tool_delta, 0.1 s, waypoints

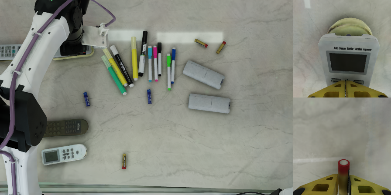R 464 822 193, 0 100 1, 100 0 -7, 10. L -226 795 317, -20 97 9, 10 11 -99, 0. Camera 847, -1 98 20, 100 1 0

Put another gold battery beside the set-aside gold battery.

R463460469501497500496 L495508483497502499500
